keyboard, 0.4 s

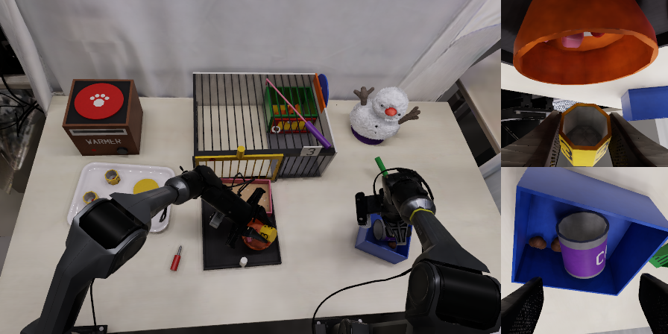R 445 742 285, 40 91 4, 2 -6 100, 74. L 120 788 252, 75 56 -34, 47 -10 88, 33. Camera 867, 9 87 48, 99 -10 0

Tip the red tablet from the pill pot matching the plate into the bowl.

R> a56 f14 s12 i3 e3 j10 L> a32 f3 s7 i10 q2 j5 x5
